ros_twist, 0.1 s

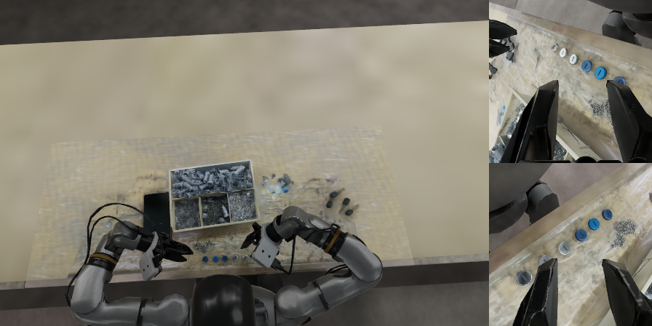R 146 -46 100, -30 62 -72, 62 70 36, 30. L 144 122 104, -31 -80 -51, -40 60 -69, 31. Camera 76 -38 951, 35 -1 -94, -7 -100 -1

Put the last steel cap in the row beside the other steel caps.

finished: true
